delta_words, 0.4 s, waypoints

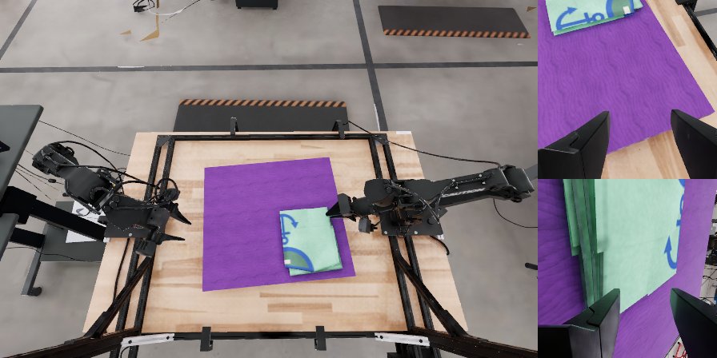R 199 791 238, -79 61 -7, -60 -80 -6, 33. L -240 683 161, 69 70 -18, -25 0 -97, 39. Camera 928, -1 91 42, 100 1 0

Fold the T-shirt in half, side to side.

R right 10 up 7 away 1 tipaway 0 open 2 L right 0 tipaway 0 open 1
